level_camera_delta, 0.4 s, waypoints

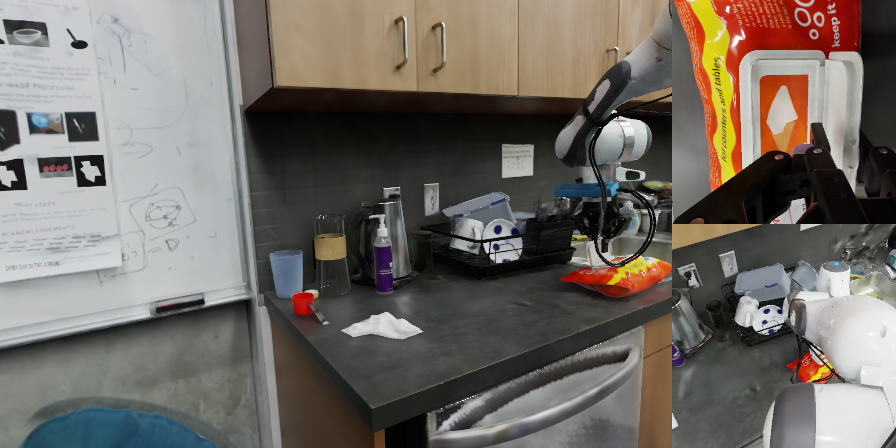R 679 242 950, 2 100 -4, -47 4 88, 19. Camera 333, -1 14 99, 100 6 0

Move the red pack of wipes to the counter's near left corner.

R499500504500500500499
